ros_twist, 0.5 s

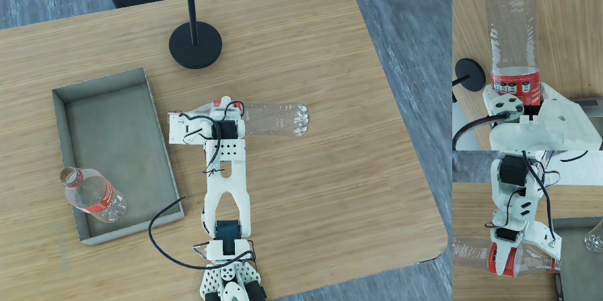R 234 -56 144, 31 -10 -94, -91 26 -33, 60. Camera -19 18 810, 30 -9 -95, -25 -97 1

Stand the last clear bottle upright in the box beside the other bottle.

twist: {linear: {x: -0.013, y: 0.110, z: 0.050}, angular: {x: 0.30, y: -0.34, z: -0.29}}
gripper: {position: 0.054}
